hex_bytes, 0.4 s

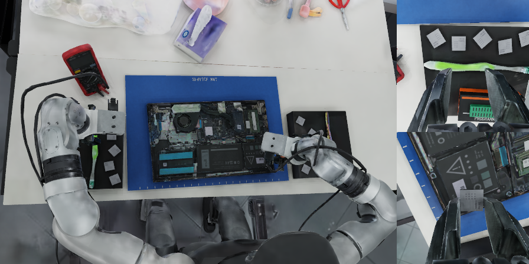R 353 782 112, -24 97 5, 25 1 97, 22. L -93 733 142, 25 97 -1, 3 -2 -100, 34. Camera 858, 19 96 20, 98 -19 0

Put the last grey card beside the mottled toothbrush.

5D888276B7C68108FAFFF800800800800800800972
